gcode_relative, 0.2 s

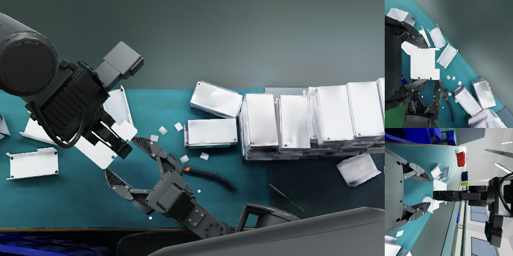R 289 157 64, 68 69 -26, 71 -70 0, 69. L 324 188 83, 0 0 -100, -71 -71 0, 98. Camera 148 35 836, 22 -2 -97, -11 -99 0

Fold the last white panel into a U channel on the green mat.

T1 G91 G1 X7.5 Y7.4 Z0.6 A0.0 B0.0 C0.0 S69.6
T2 G91 G1 X0.0 Y0.0 Z0.0 A0.0 B0.0 C0.0 S87.0
